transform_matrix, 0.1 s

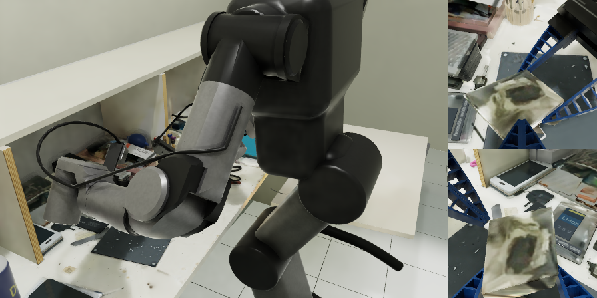R 346 131 90, 57 68 -46, 77 -64 0, 56. L 344 188 126, 28 -78 -56, -94 -34 0, 0. Camera -274 761 702, 44 -76 -48, -86 -50 2
right matrix: 0.297 0.766 0.571 0.346 0.358 -0.643 0.677 0.131 0.885 0.003 -0.465 0.090; gripper: 0.056
left matrix: 0.195 -0.940 0.281 0.344 -0.525 -0.342 -0.779 0.188 0.828 0.005 -0.560 0.126; gripper: 0.000

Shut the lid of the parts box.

right matrix: 0.304 0.764 0.569 0.344 0.356 -0.645 0.677 0.129 0.884 -0.003 -0.468 0.092; gripper: 0.015
left matrix: 0.197 -0.939 0.281 0.342 -0.524 -0.343 -0.779 0.191 0.829 0.006 -0.560 0.129
